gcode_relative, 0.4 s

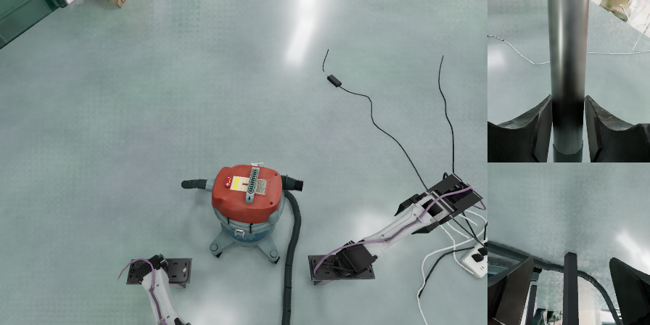R 188 -662 216, -6 12 -99, -88 -47 0, 86. L -608 -115 503, -81 -58 1, -57 80 17, 35. Camera -155 14 1260, 53 0 -85, -2 -100 -1

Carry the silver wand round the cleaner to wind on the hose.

T1 G91 G1 X-0.1 Y0.1 Z-0.1 A0.0 B0.0 C0.0 S86.8
T2 G91 G1 X0.2 Y0.5 Z0.1 A0.1 B0.1 C0.1 S0.0
